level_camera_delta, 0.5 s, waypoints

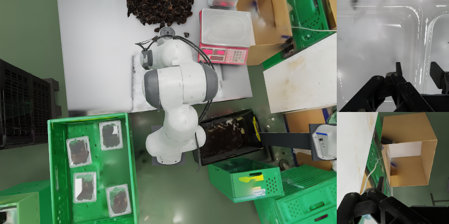R 1059 769 323, -1 89 46, -100 -1 -1, 88. L 73 1137 431, 1 100 0, -99 1 -10, 45. Camera 1165, 9 99 10, 100 -9 0

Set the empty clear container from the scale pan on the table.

L504500516500501501461
